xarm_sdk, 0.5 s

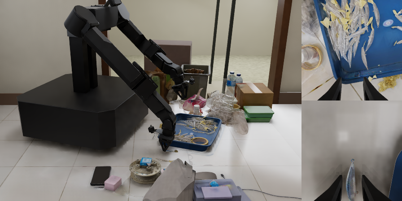R 424 -121 15, -14 5 -99, 0 100 5, 26. L 421 259 177, 34 -3 -94, -25 -97 -6, 28. Camera 904 -1666 876, -32 88 -34, 94 34 0
right.set_servo_cartesian([423.5, -120.6, 14.6, 176.9, -8.0, -179.3])
right.set_gripper_position(218)
left.set_servo_cartesian([420.7, 258.9, 177.4, -176.1, -19.8, -15.8])
left.set_gripper_position(240)

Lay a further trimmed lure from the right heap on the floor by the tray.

right.set_servo_cartesian([422.0, -119.9, 24.4, 176.8, -8.2, -179.2])
right.set_gripper_position(223)
left.set_servo_cartesian([421.0, 258.8, 177.4, -176.1, -19.8, -15.8])
left.set_gripper_position(251)
